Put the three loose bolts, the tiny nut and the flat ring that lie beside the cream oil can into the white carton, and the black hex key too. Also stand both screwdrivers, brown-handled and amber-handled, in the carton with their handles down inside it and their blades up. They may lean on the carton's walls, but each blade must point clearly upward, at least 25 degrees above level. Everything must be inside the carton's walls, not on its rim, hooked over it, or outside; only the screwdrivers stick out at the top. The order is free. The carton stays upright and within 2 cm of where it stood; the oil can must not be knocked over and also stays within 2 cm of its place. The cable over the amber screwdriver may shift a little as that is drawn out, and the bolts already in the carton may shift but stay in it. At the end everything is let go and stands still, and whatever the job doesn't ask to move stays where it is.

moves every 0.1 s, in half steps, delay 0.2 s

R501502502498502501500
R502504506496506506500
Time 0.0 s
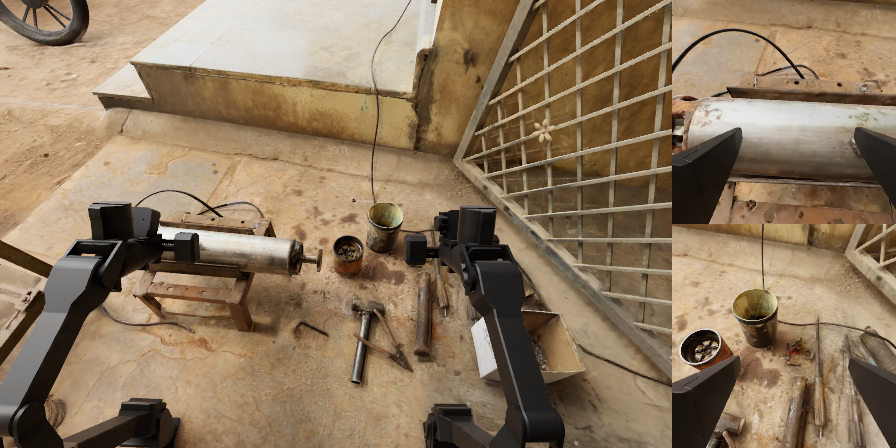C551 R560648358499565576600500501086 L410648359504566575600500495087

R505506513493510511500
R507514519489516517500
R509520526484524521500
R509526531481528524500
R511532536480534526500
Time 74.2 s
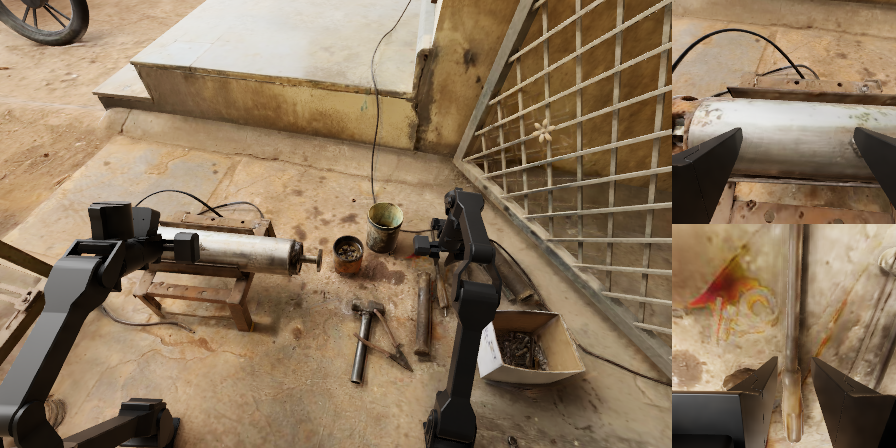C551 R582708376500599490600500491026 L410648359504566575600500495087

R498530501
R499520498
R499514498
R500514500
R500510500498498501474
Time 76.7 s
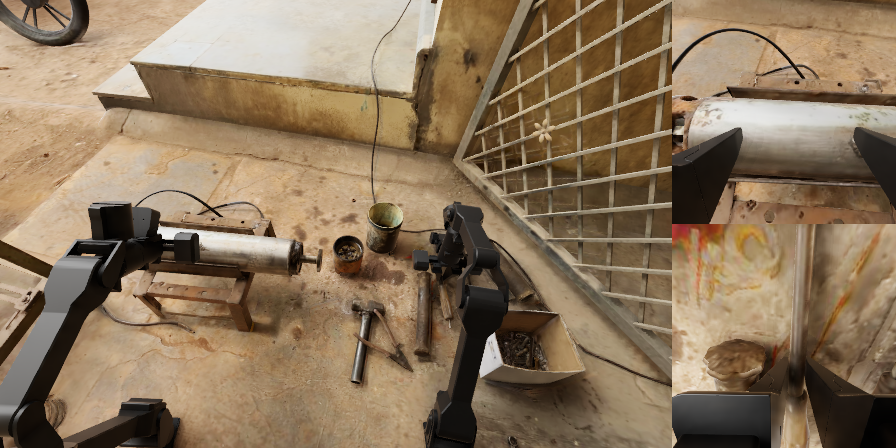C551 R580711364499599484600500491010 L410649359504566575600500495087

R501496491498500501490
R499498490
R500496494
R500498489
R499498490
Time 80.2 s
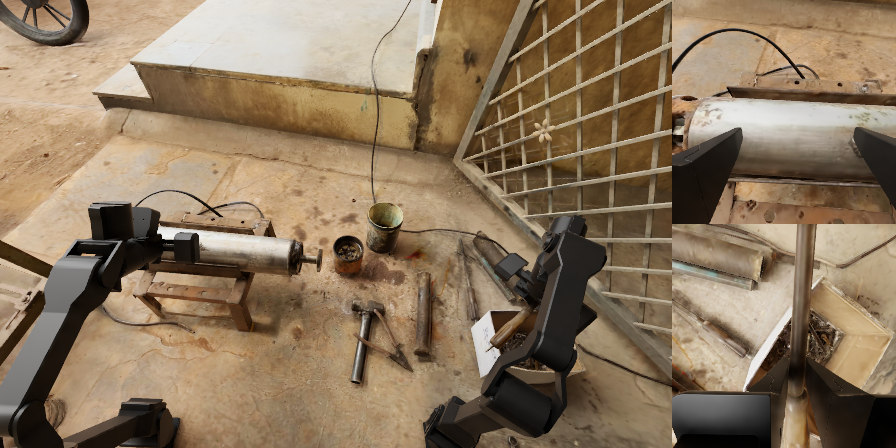C551 R621662319540592504532490406010 L410649359504566575600500495087

R526474459512528487490
R503494490503504497490
hold
hold
hold
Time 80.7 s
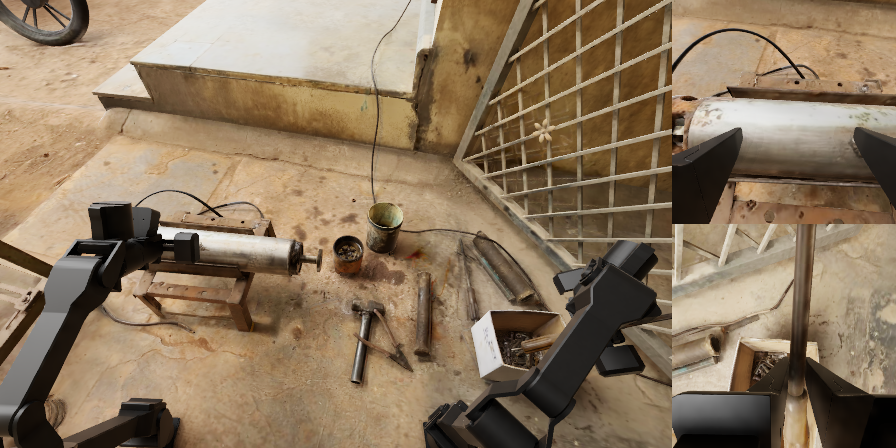C551 R629655308553585501503500400010 L410649359504566575600500495087

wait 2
R503508501
R506528506
R509556507
R508580506
R504594505
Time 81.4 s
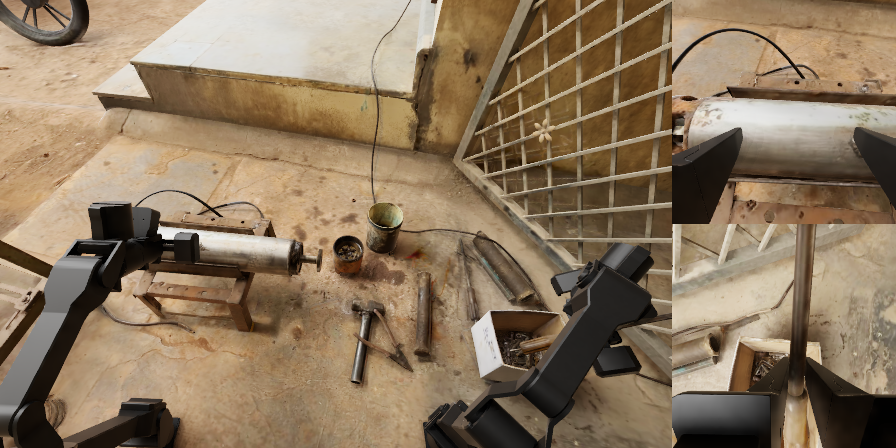C551 R630660309553585501503500400010 L410649359504566575600500495087

R500598500
R497590497
R494574494
R494548494
R497520497
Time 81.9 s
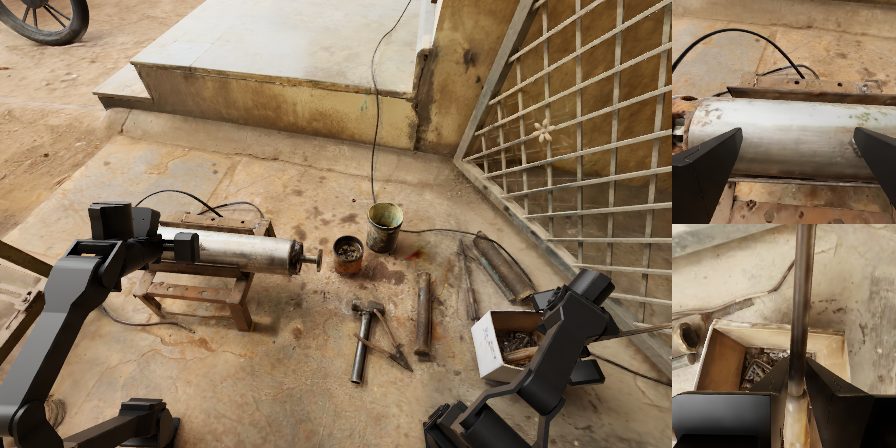C551 R630682308553585501503500400010 L410649359504566575600500495087

R499504498
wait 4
R501504502
R501508502
R499510498
R499510498
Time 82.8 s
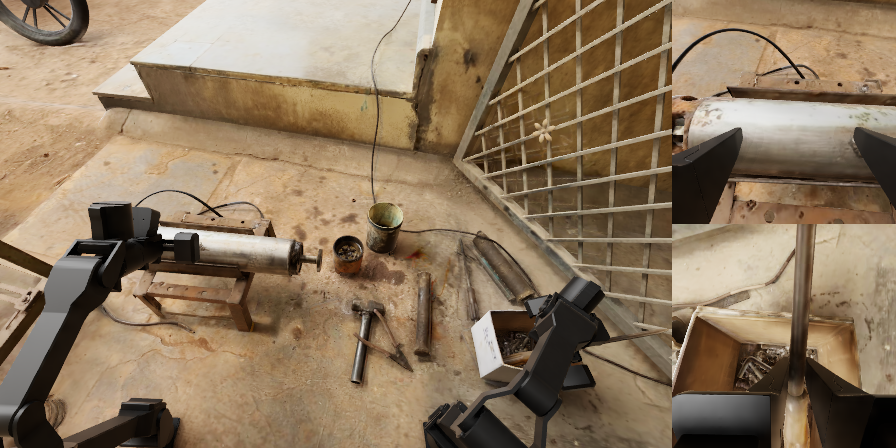C551 R629685308553585502503500400010 L410649359504566575600500495087

R499510498
R500510500
R499512498
R499510498
R500504500500500500516
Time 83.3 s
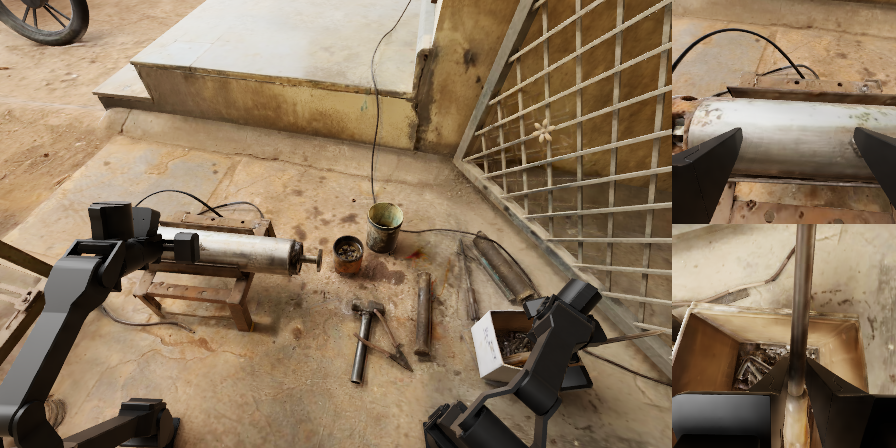C551 R629687308553585502503500400010 L410649359504566575600500495087

R500502500500502500516
R499502498500500500515
hold
hold
hold
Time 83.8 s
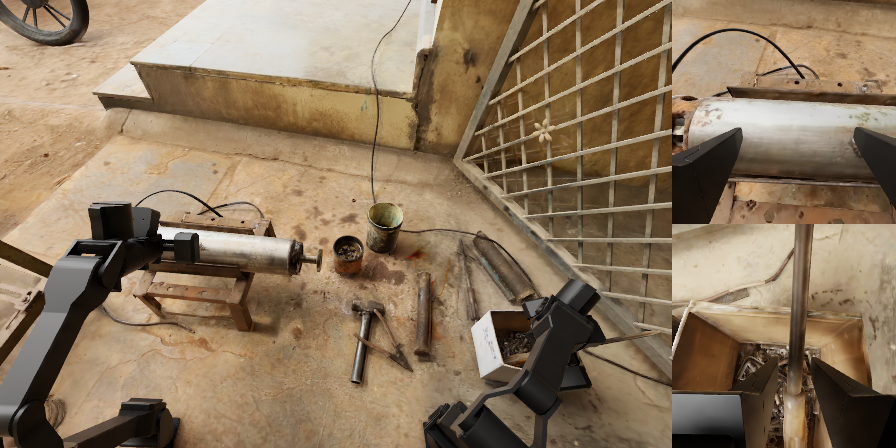C551 R629687308554584502503500400026 L410649359504566575600500495087

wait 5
R501480502
R501434504
R498398501
R497408497
R497456497
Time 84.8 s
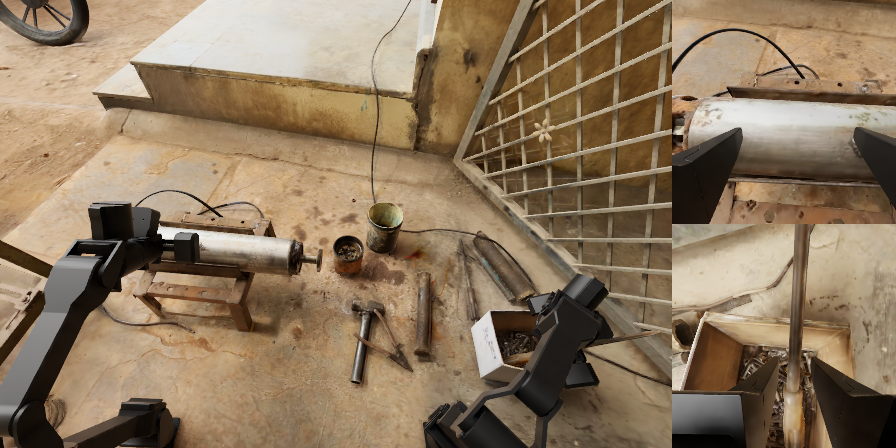C551 R630676308554584502503500400026 L410649359504566575600500495087

R499492498
hold
hold
hold
hold
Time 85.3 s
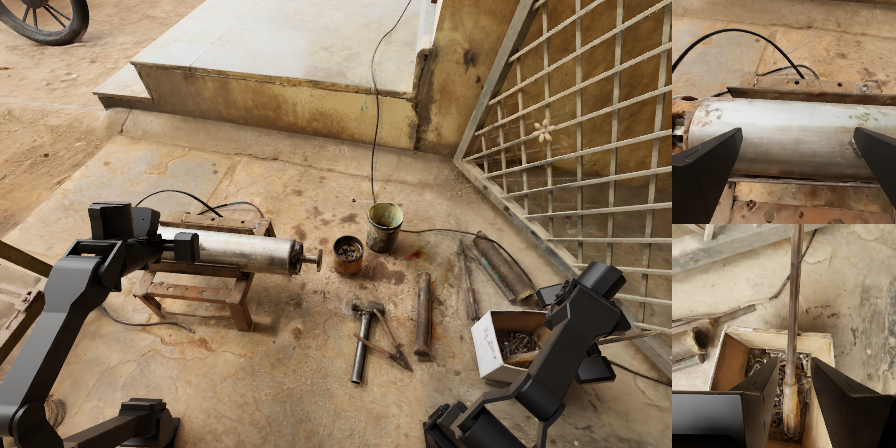C551 R629671308554584502503500400026 L410648359504566575600500495087

R499500504497498503500
R500502523492488507500
R500506547487472511500
R497512569481458517500
R493520587474448522500
R486528603471440525500
R476538612470432528500
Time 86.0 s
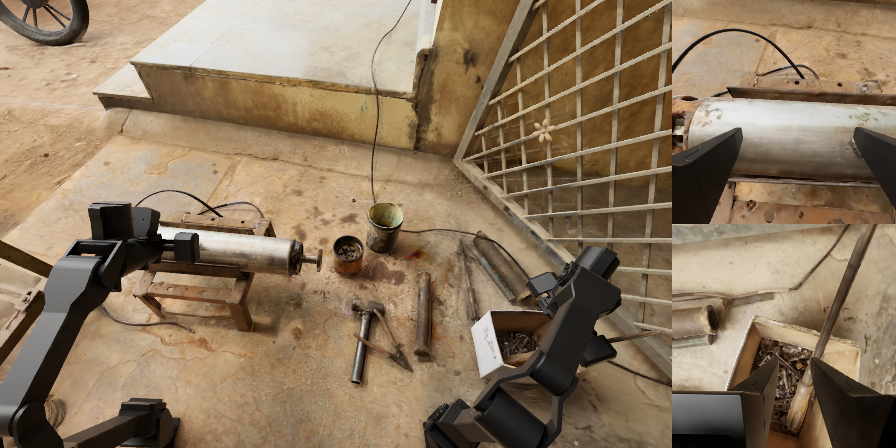C551 R628673321542591503530489405026 L410648359504566575600500495087

R465550617470428530500
R454558614470426530500
R445564609472428529500
R438568599474430528500
R435570585476436528500
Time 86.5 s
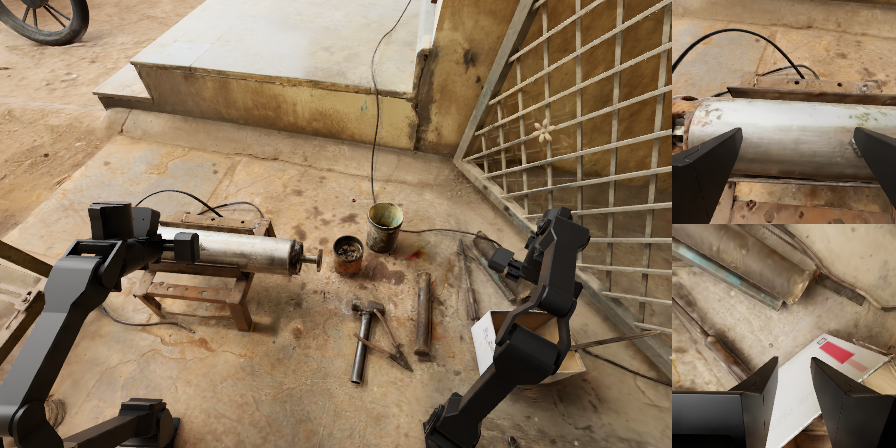C551 R619686349517598496582484445026 L410648359504566575600500495087

R435566568480442526500
R444556552484454521500
R455544535488466515500
R473526518493480509500
R490510508498492505500
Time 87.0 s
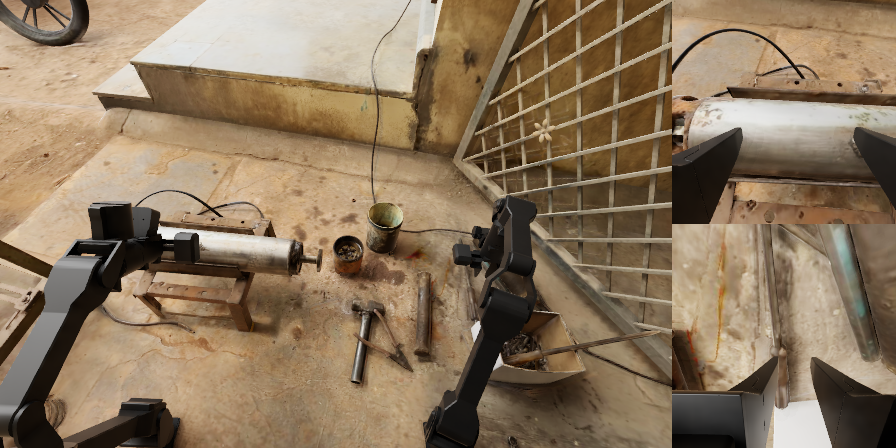C551 R604702364500599484599498489026 L410648359504566575600500495087

hold
hold
hold
hold
R499512496
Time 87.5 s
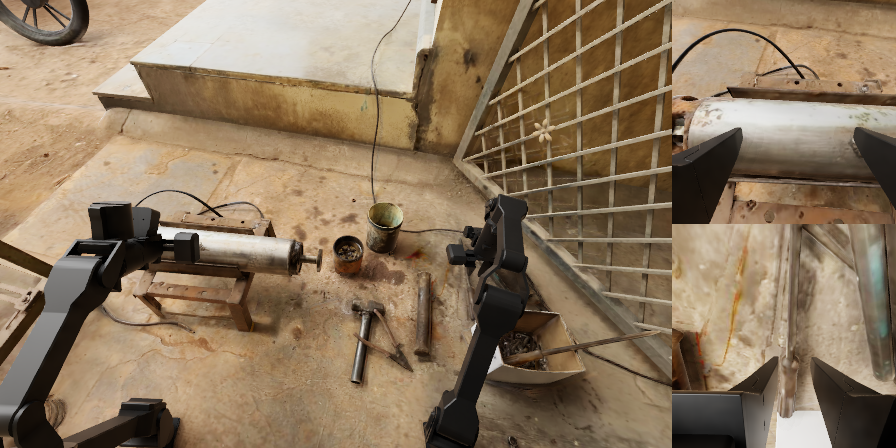C551 R603703365499599483600499492026 L410648359504566575600500495087

R498524494
R497532492
R499522496498500501500
R499522498
R502526499
R500530494
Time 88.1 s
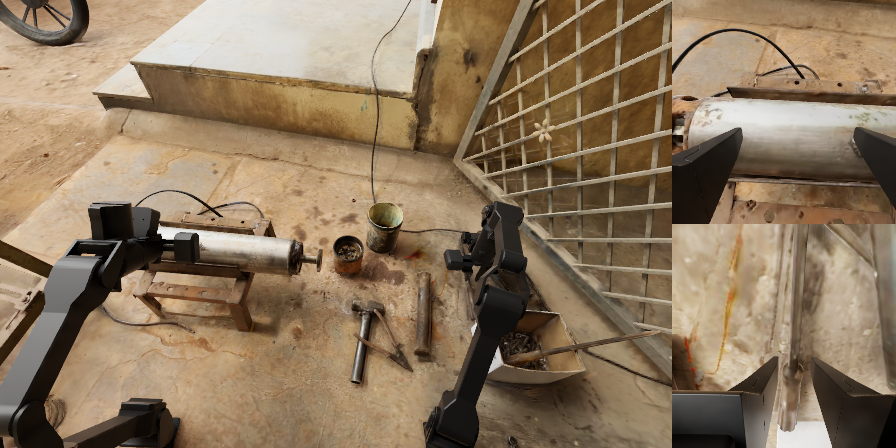C551 R602708364499598482600500492026 L410648359504566575600500495087

R499520498
R499514498
R502514499
R499510498500498500474
R500502500502500499474
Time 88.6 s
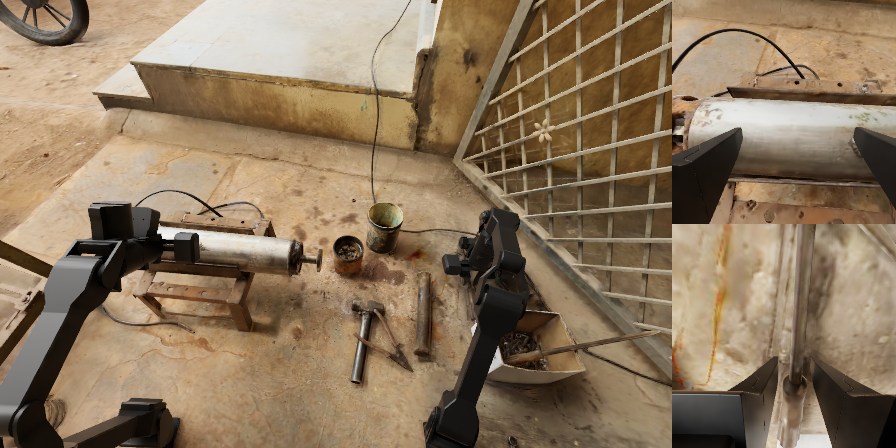C551 R602714363499598482600500492026 L410648359504566575600500495087

R498498501500500500489
R501500502500500500492
R501498502500500500492
R500500500500500500492
R489492500496506501492
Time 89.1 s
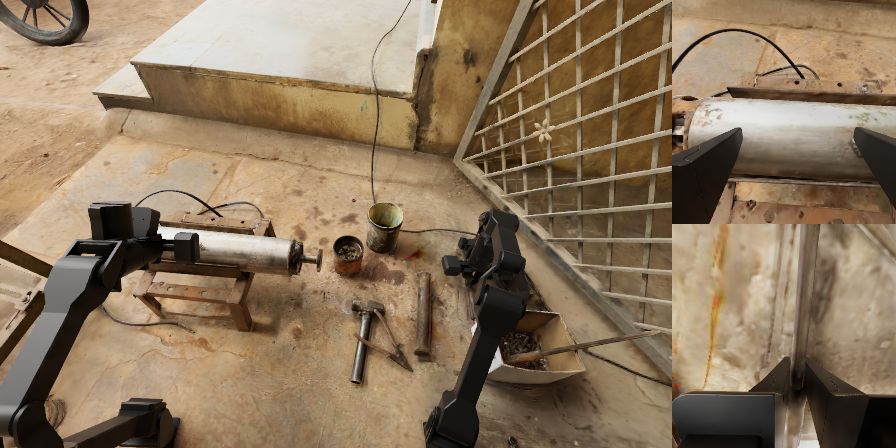C551 R602714363499598482600500492008 L410648359504566575600500495087

R481486500492512503492
R477480502490516501492
R486488503494510500492
R487492500498510501492
R485496495498512501492
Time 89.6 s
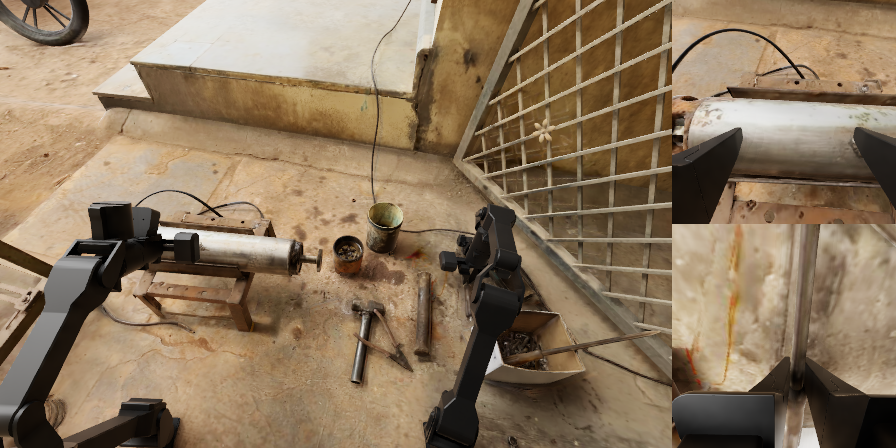C551 R599711363496597477599500484008 L410648359504566575600500495087

R483496495498512501492
R484496497498510501492
R485496499498510501492
R487496498498510501492
R489496500498508501492
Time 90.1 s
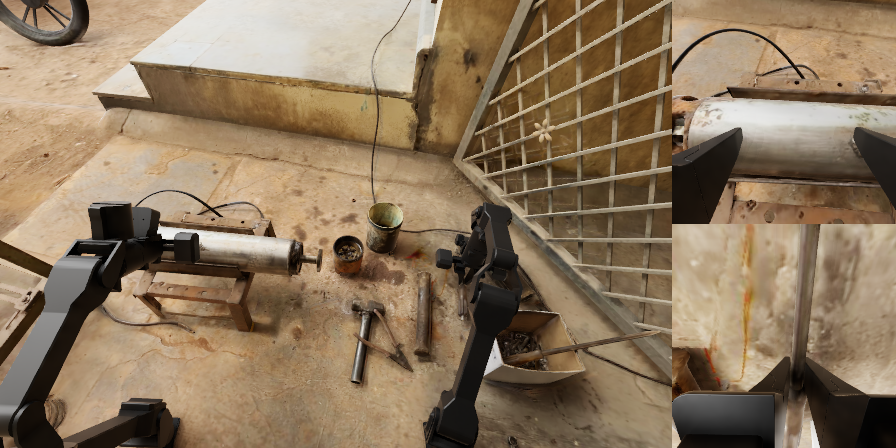C551 R595711363494597476597500476008 L410648359504566575600500495087

R494498494
R495496493
R497498491500502500492
R497496492
R497498491500504500492
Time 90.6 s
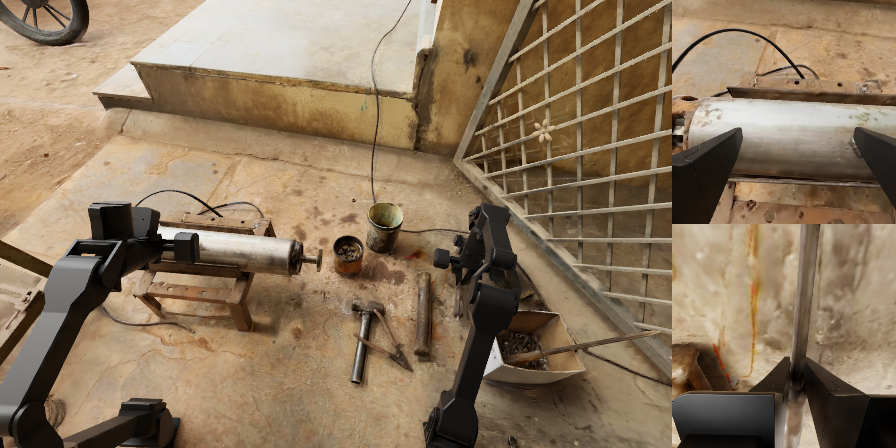C551 R593710361493597475596500472008 L410648359504566575600500495087

R497500492
R497498492
R497498492498502501492
R497498492
R497498492
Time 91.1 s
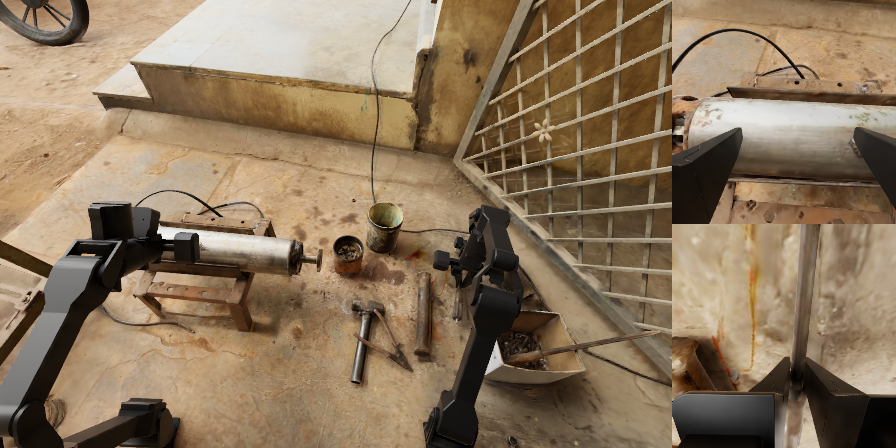C551 R593710359493597475596500470008 L410648359504566575600500495087

R497498491
R498498494
hold
hold
hold
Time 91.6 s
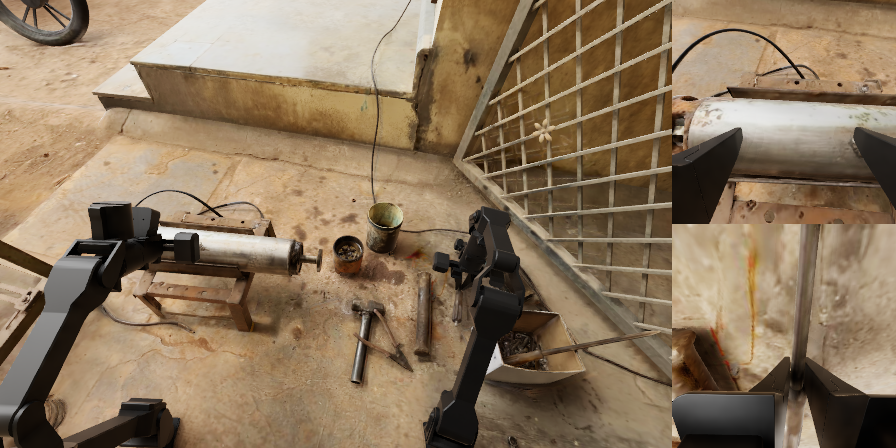C551 R592710358492596475595500470008 L410648359504566575600500495087

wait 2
R502490499501506497492
R507464491505514490492
R513432478510526481492
R519404465515536476492
R519392453519544470492
R516390443523548469492
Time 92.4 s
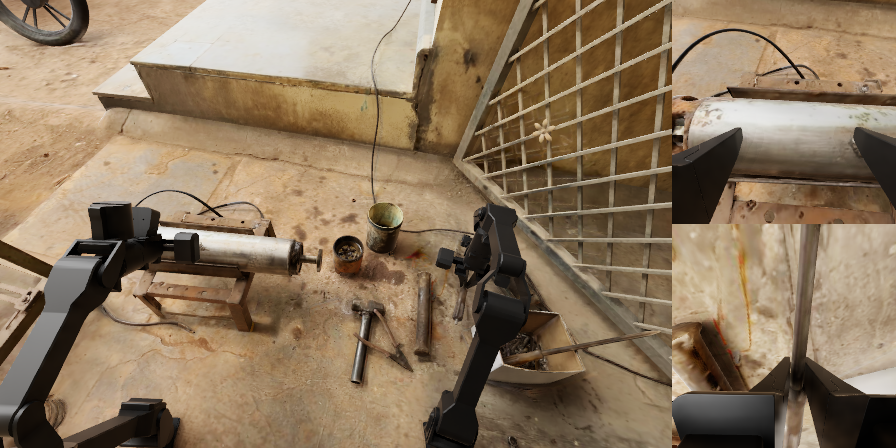C551 R594698354499598482589492454008 L410648359504566575600500495087

R514398438524548472492
R510412439524542477492
R507434449519534481492
R505460466512522487492
R501484485505508496492
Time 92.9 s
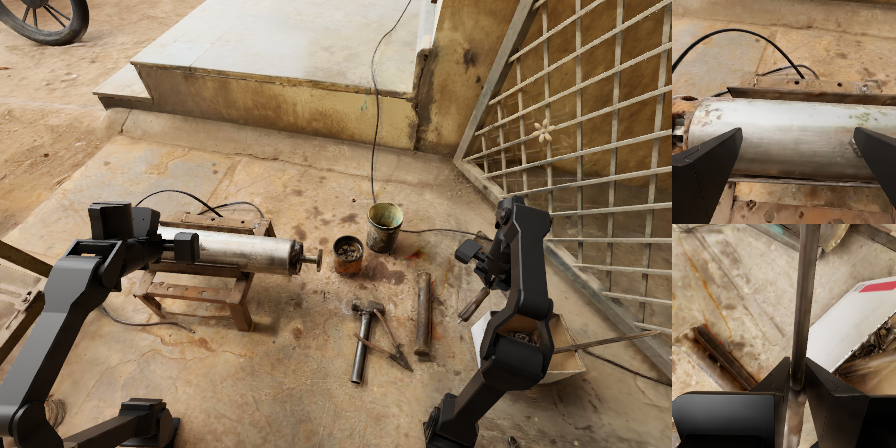C551 R597674340519598497563486423008 L410648359504566575600500495087

R501496496
R500500500
hold
hold
R516494492505508496492
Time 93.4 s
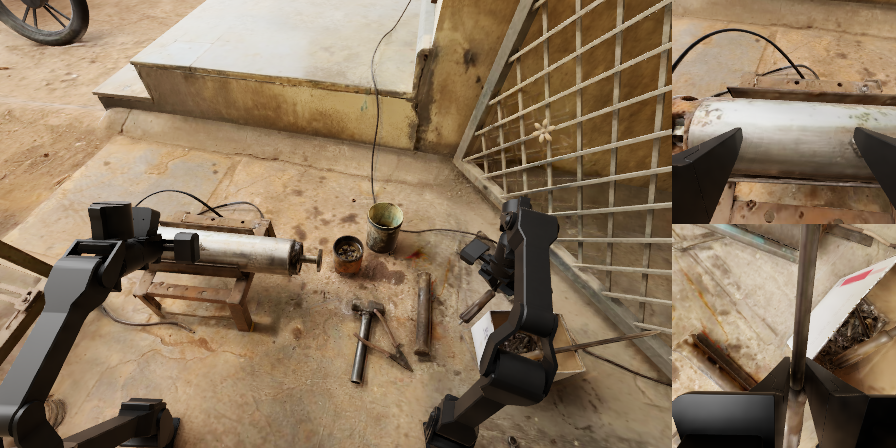C551 R598672339520598499559487420008 L410648359504566575600500495087

R559476470516526486492
R605454437527548473492
R622438414534560464492
R605440407532556465492
R568458429521540476492
R528482466509518490492
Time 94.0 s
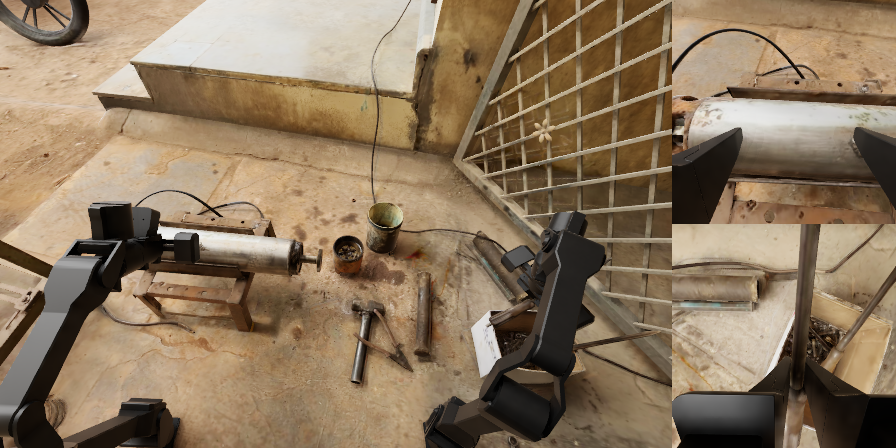C551 R620661324543590508524497403008 L410648359504566575600500495087

R504496494
hold
hold
hold
hold
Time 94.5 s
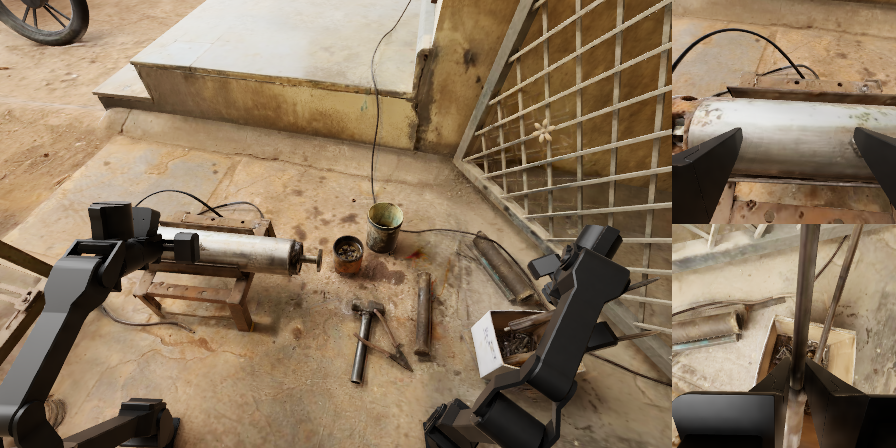C551 R623659320547588508516500401008 L410649359504566575600500495087

R501510504
R506530506
R509556507
R507580508
R504594505
R502598499
R497590497
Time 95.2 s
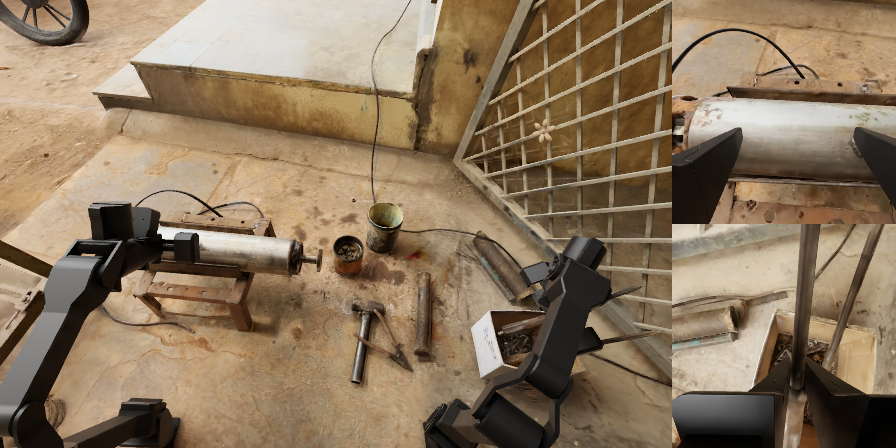C551 R624674321547588508516500401008 L410649359504566575600500495087

R495572493
R495546493
R499516498
hold
hold
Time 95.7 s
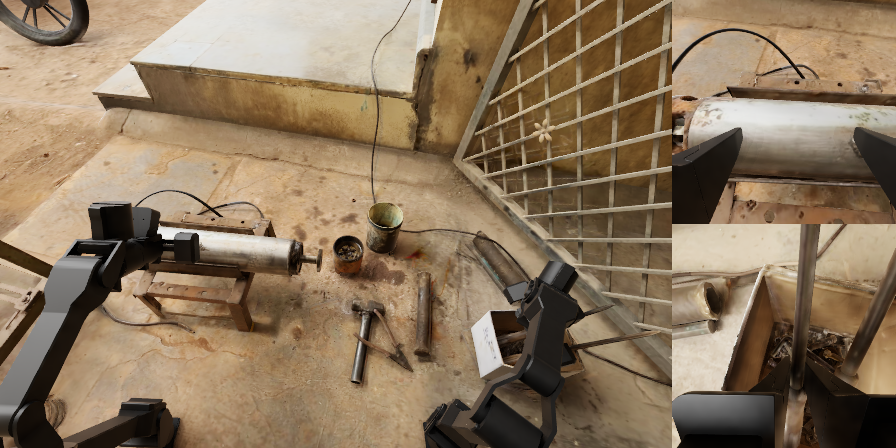C551 R623689320547588508516500401008 L410649359504566575600500495087

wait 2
R500504500
R500506500
R500510500
R501508502
R500508500
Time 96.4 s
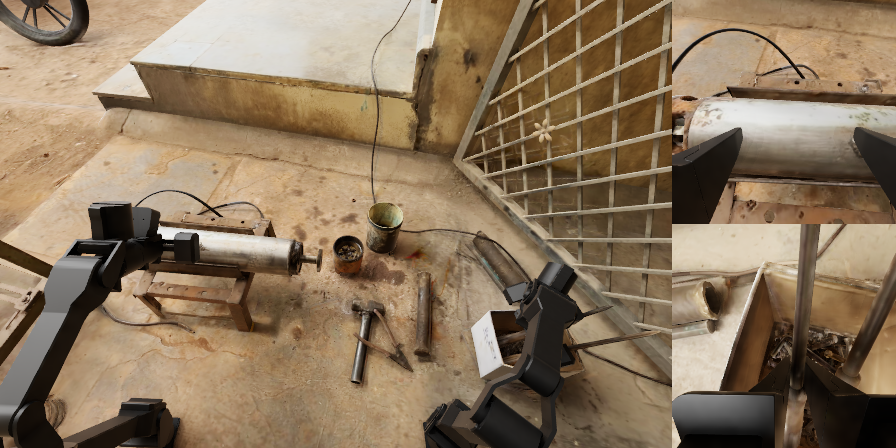C551 R623690320547588508516500401008 L410649359504566575600500495087

R500508500
R500510500
R500508500
R499504498498500501518
R499504498498500501518
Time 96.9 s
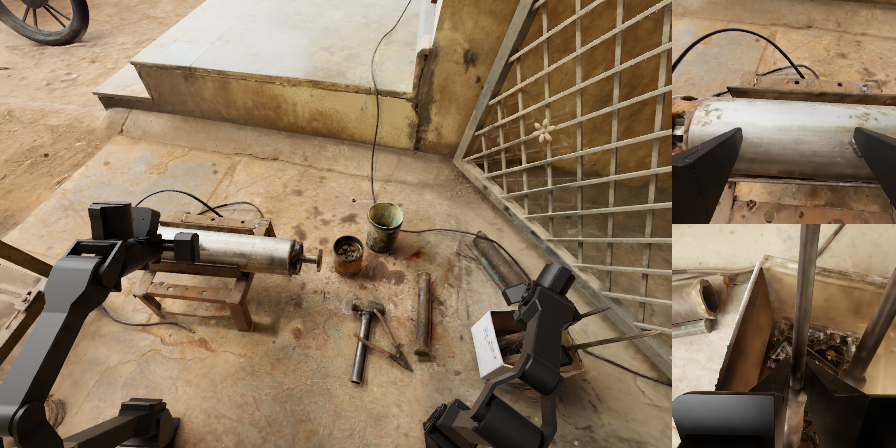C551 R623691320547588508516500401008 L410649359504566575600500495087

R498502501500500500517
hold
hold
hold
hold
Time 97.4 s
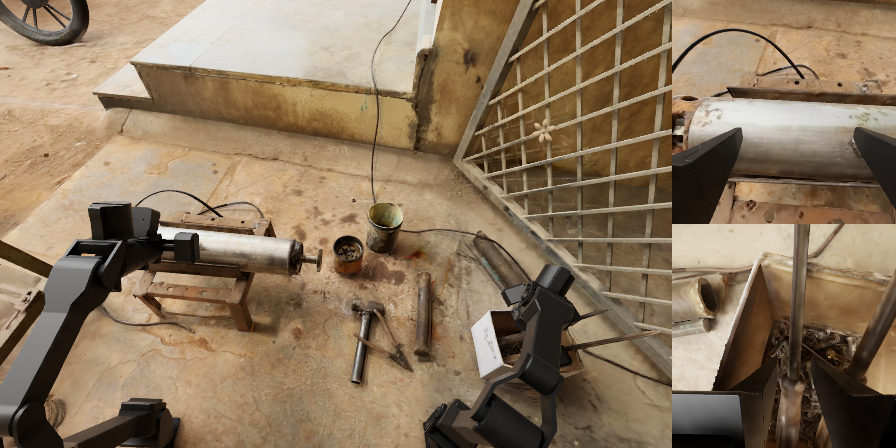C551 R623692320547588508516500401026 L410648359504566575600500495087

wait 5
R503492501
R505466507
R507436508
R506412506
R503398503
R497396497
R493406492
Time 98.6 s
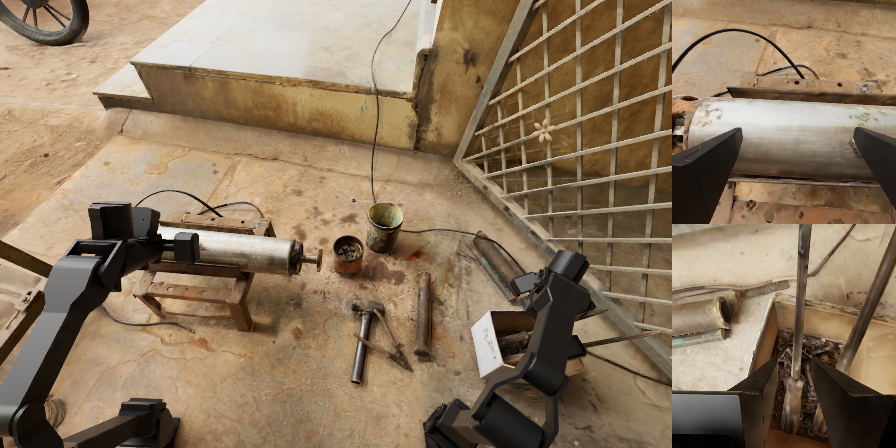C551 R625675321547588508516500401026 L410648359504566575600500495087

R492424488
R493454492
R497482497
hold
hold
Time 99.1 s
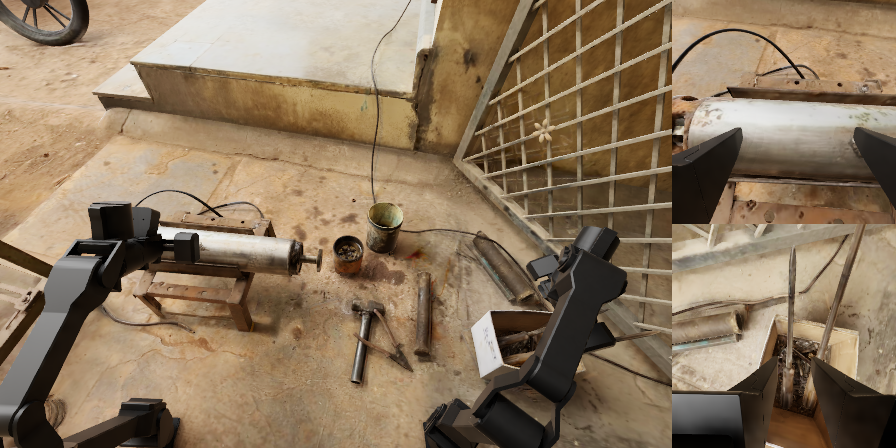C551 R623659320547588508516500401026 L410648359504566575600500495087

hold
hold
hold
hold
hold
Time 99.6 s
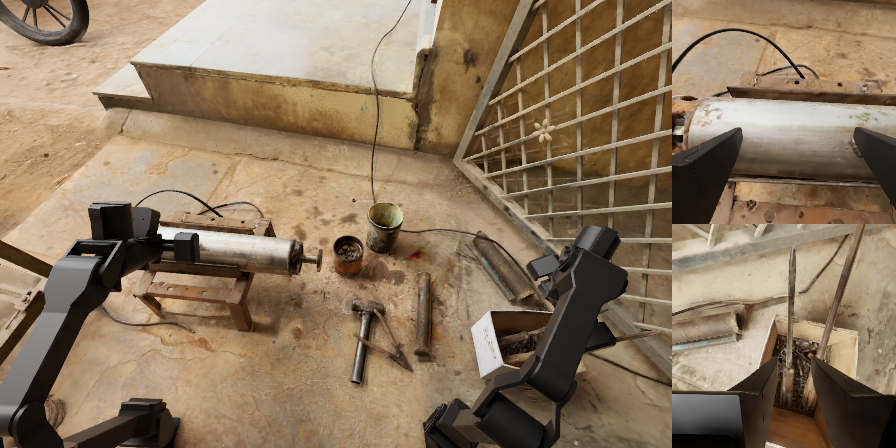C551 R623660320547588508516500401026 L410649359504566575600500495087

hold
hold
hold
hold
hold
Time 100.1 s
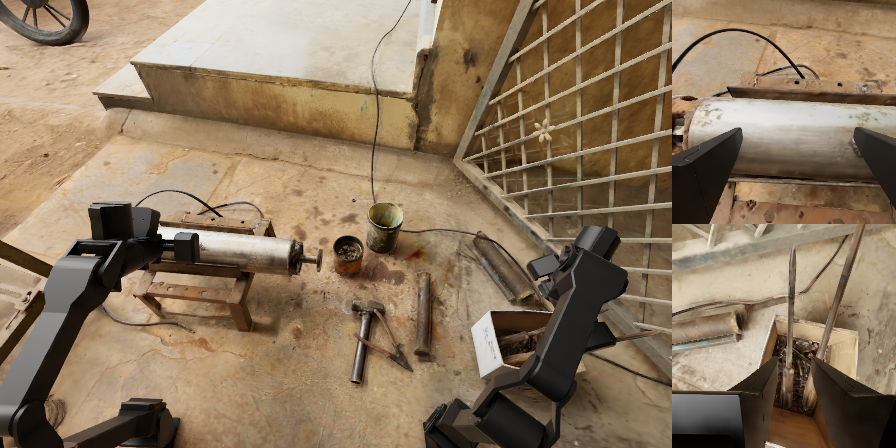C551 R623660320547588508516500401026 L410649359504566575600500495087

hold
hold
hold
hold
hold
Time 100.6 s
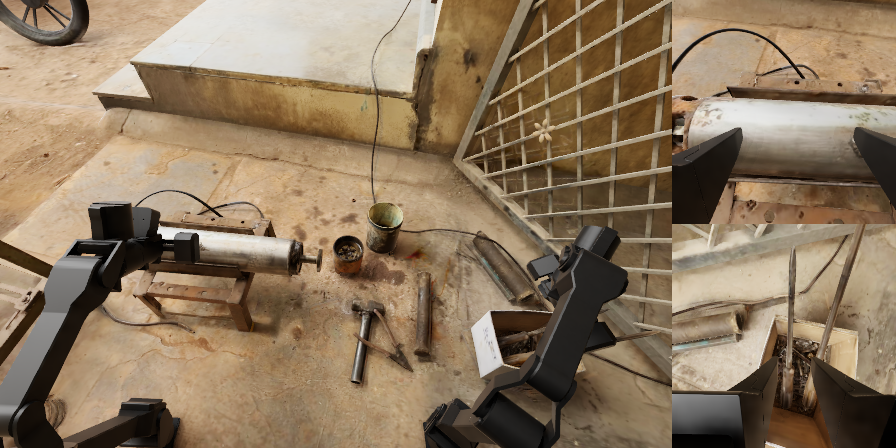C551 R623660320547588508516500401026 L410649359504566575600500495087

done
